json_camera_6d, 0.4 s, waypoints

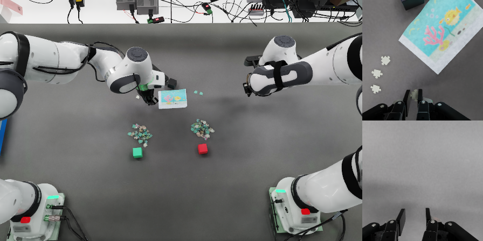R 342 -129 1086, -2 39 92, 99 -14 8, 35. L -158 -90 1097, -3 39 92, 72 64 -25, 16. Camera 1024, 2 -40 -92
{"right": {"position": [0.342, -0.129, 1.086], "rotation": [-0.159, -0.909, 0.386, 0.987, -0.140, 0.077], "gripper": 0.035}, "left": {"position": [-0.158, -0.090, 1.097], "rotation": [0.689, -0.660, 0.300, 0.724, 0.642, -0.253], "gripper": 0.016}}

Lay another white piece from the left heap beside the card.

{"right": {"position": [0.342, -0.129, 1.087], "rotation": [-0.160, -0.908, 0.387, 0.987, -0.141, 0.076], "gripper": 0.036}, "left": {"position": [-0.143, -0.137, 1.138], "rotation": [0.649, -0.695, 0.311, 0.761, 0.602, -0.242], "gripper": 0.015}}
